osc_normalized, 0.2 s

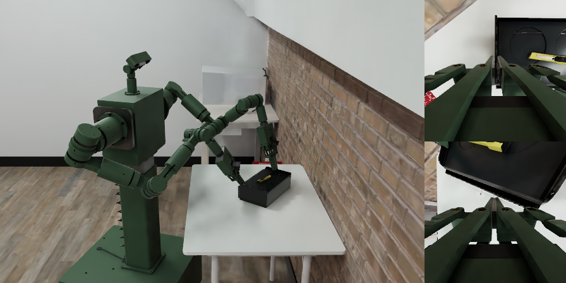R 548 93 53, 38 45 -81, 17 -89 -42, 0. L 677 239 92, 30 -9 -95, -31 -95 0, 4. Base. Head 0 50. Camera 932 -1601 893, -28 90 -34, 95 30 0

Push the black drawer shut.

[0.010, -0.004, 0.001, 0.000, 0.000, 0.000, 1.00, 0.000, 0.000, 0.000, 0.000, 0.000, 0.000, 1.00, 0.000, 0.000, 0.000, 0.000, 0.000]
